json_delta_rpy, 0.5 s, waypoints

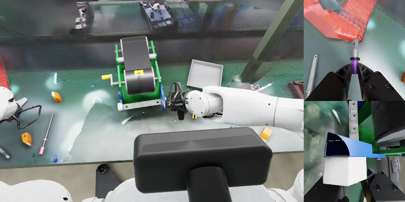R 468 -55 82, 50 42 -76, 81 8 58, 16. L 448 608 54, 29 33 -90, 75 -66 0, 16. Camera 11 48 872, 50 -3 -87, -5 -100 0

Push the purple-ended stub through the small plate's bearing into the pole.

{"right": {"grip": 0.00}, "left": {"position": {"x": -8.5, "y": 17.5, "z": -5.0}, "rotation": {"roll": 9.9, "pitch": 4.0, "yaw": -7.0}, "grip": 0.00}}
